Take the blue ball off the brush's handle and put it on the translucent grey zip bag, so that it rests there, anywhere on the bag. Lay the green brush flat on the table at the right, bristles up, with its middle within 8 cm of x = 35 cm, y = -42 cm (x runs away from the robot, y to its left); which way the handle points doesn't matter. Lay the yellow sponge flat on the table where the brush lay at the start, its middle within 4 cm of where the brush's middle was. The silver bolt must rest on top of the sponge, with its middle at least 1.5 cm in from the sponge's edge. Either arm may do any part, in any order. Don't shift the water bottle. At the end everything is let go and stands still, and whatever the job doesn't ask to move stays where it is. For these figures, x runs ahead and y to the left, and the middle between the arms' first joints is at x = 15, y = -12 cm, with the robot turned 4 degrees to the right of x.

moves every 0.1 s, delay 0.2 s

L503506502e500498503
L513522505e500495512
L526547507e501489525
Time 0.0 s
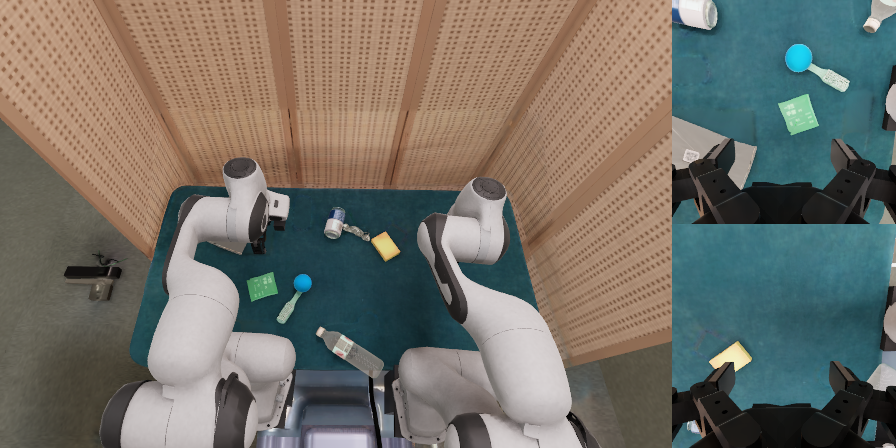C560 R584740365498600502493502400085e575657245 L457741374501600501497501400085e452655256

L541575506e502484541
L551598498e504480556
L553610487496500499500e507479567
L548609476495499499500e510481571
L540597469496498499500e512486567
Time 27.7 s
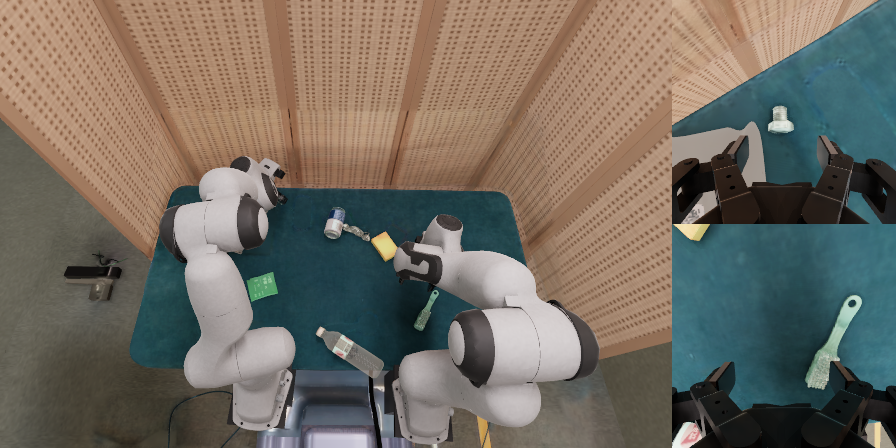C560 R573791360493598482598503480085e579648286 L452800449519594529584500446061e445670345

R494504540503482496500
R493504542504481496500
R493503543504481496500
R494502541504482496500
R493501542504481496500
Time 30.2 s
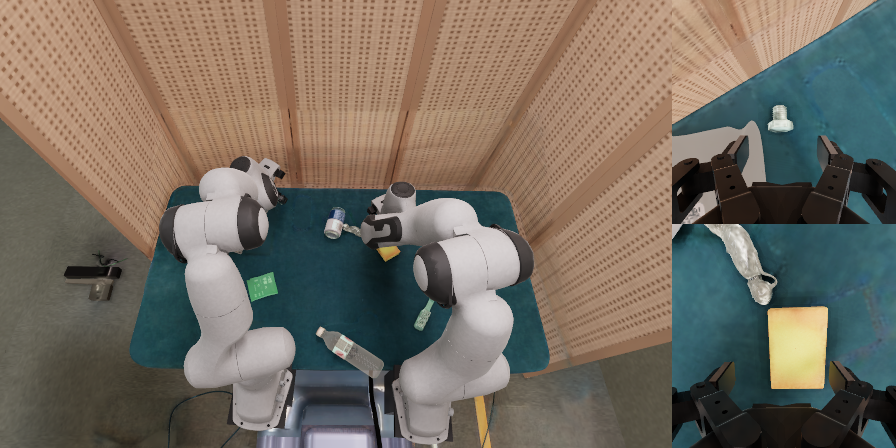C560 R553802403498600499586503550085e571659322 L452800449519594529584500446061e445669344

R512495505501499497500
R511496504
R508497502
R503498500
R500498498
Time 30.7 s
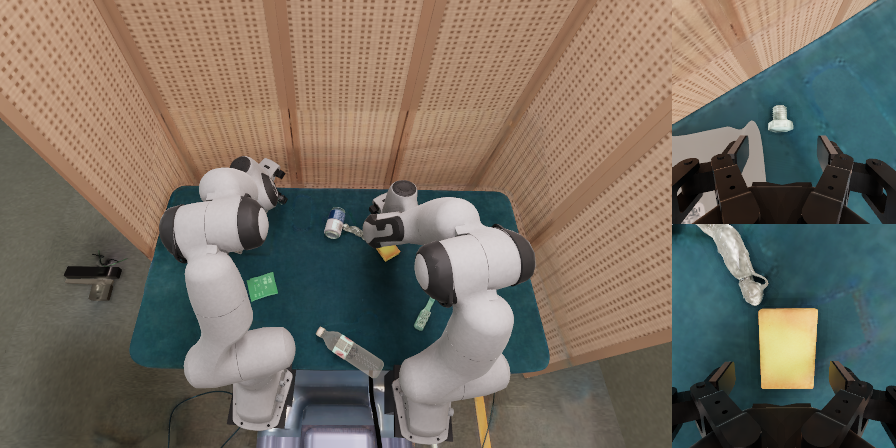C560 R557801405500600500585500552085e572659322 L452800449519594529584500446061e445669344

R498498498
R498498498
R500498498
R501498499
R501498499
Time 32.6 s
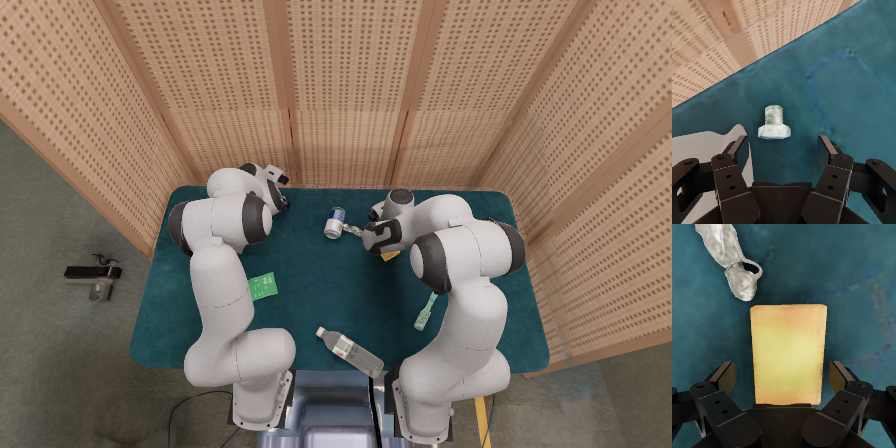C560 R556813403500600498586501551085e571663329 L454812450518594527585499448061e445676351

R502509508 L499505513502498500500
R502509507 L499505512502498500500
R502509506 L500506511502498500500
R501509505501499500460 L500506510502498500460
R501508504501499500460 L500506507501498500460
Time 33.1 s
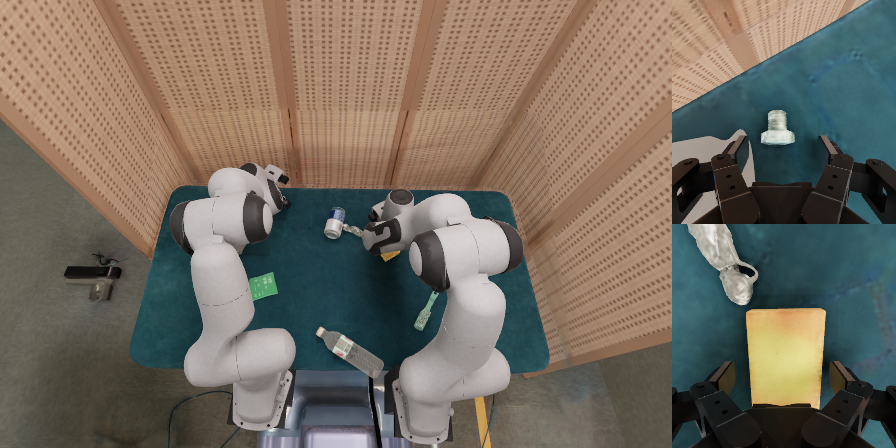C560 R557814404500600499586500551083e571665331 L454812452518594529586499449061e445678352

R500505503501499500460 L501504504501499500460
R500502501500499500460 L501501502500500500460
R500500500500500500460 L503502498499501500468
R500499500500500500460 L502503497499501500471
R500499500500500500460 L502503497499501500471
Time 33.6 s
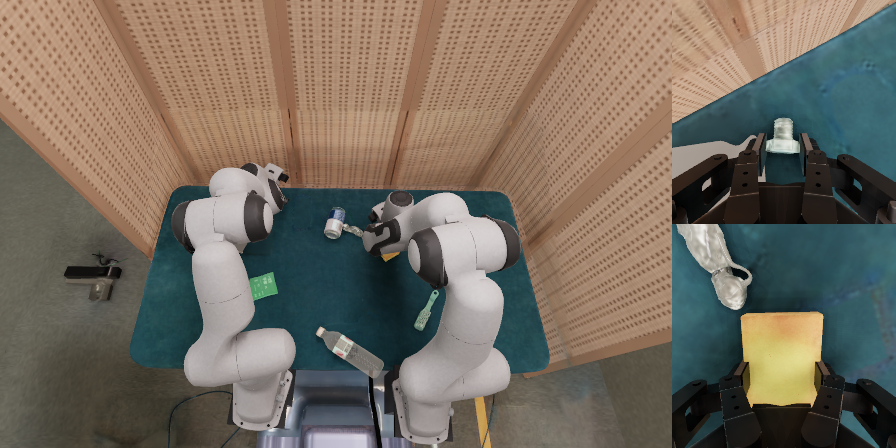C560 R557816405500600500586500552054e571666333 L453813455517594531587501450029e445679354

L502503497499501500471
L502503497
L502503497
L501503497
L501503497
R500493499 L500497495
R500487499 L499491493
R500467499 L496473487
R500448498 L492454481
R500430496 L488436476
R500419493 L483421473
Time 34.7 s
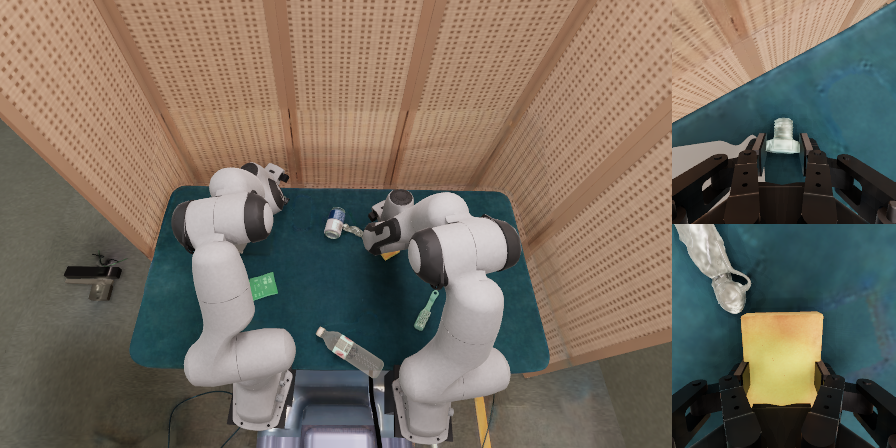C560 R557813407500600500586500552054e571664330 L454812454518594529586499449029e446677351

R500435490 L483432476
R499457488 L485449480
R498480486 L488469484
R497496484 L491483488
R497501484 L492489491
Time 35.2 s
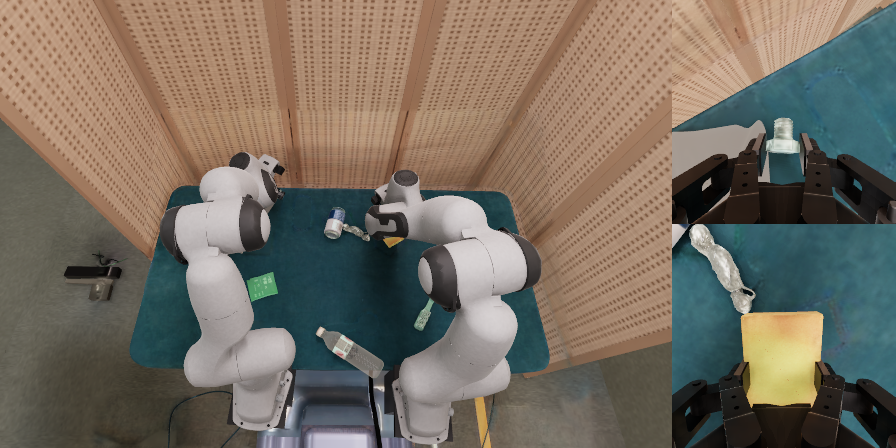C560 R558792409501600502586498551054e573657319 L452795449518594529586499448029e446667342

R497500485 L492489494
R497498489 L492487496
R498495493 L494487497
R498493496 L496490498
R499493497 L499494498
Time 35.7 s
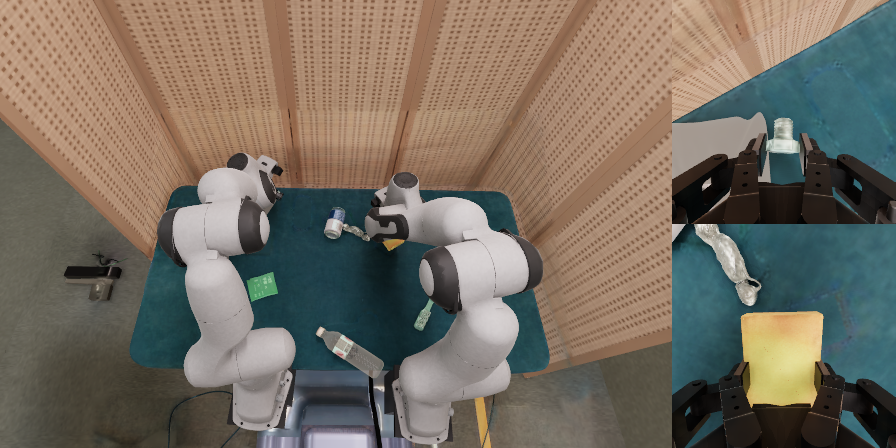C560 R557794406501600500586499552054e573656318 L450794448518594529586499449029e446666340

R499495498
R499497498 L501503500
L501504501
R500502500 L501503502
R500503501 L501503503
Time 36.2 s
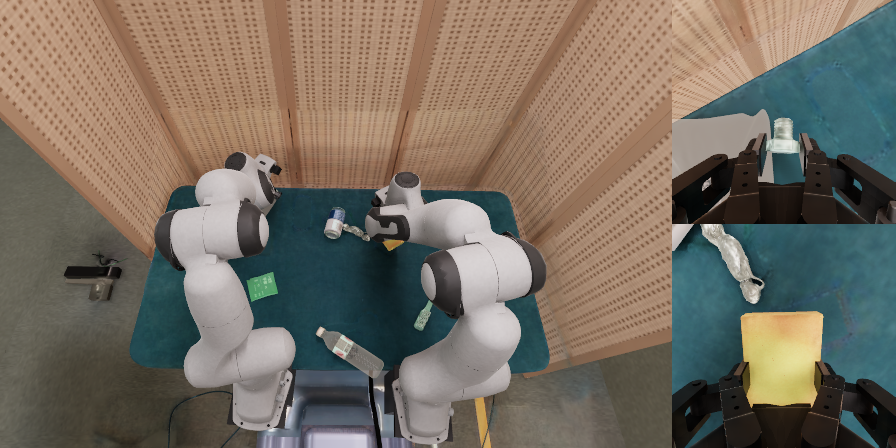C560 R557792405500600500586500552054e573655316 L450792446517594530586500449029e447664338

R500502501 L501502504
R500502502 L501502504
R500502502 L501502504
R500502502 L501502504
R500502502 L501502504
R500502502 L501502504
R500502502 L501501504
R500502502 L501501503
R500502502 L500500502
R500502502
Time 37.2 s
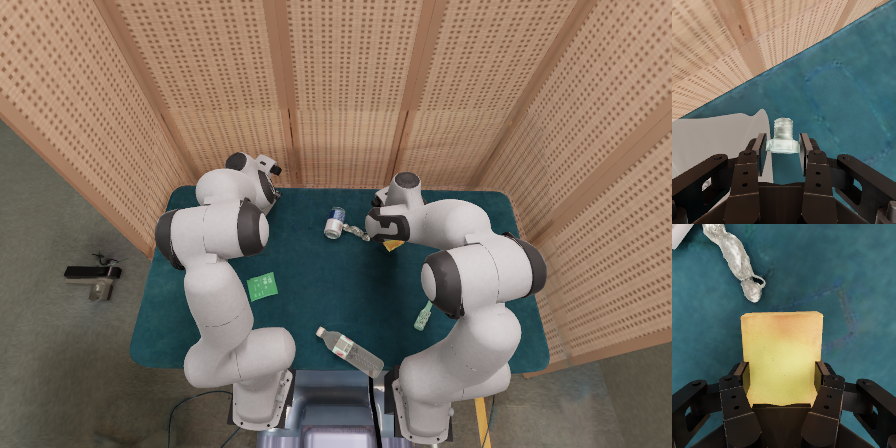C560 R557792405500600500586500552054e573655315 L450792447517594529586500449029e446664339

R500502502
R500502502
R499502502
R499501503
R499500503
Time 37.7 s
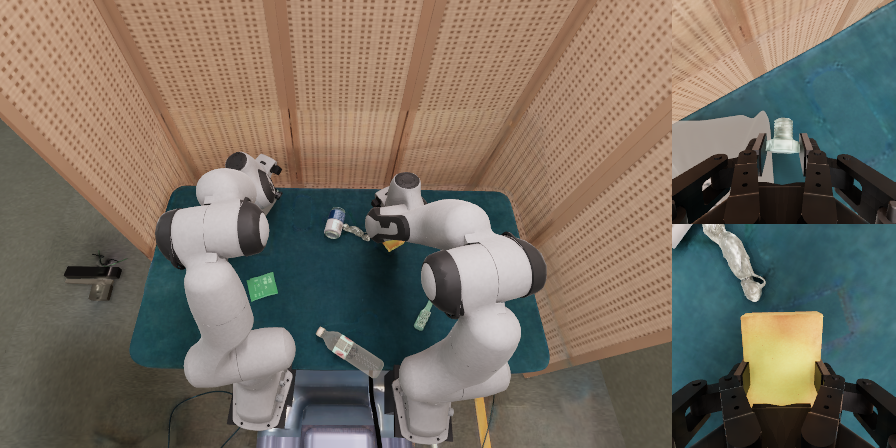C560 R557792404500600499586500552054e573655316 L450792447517594530586500449029e446665339

R499499503
R500499503
hold
hold
hold
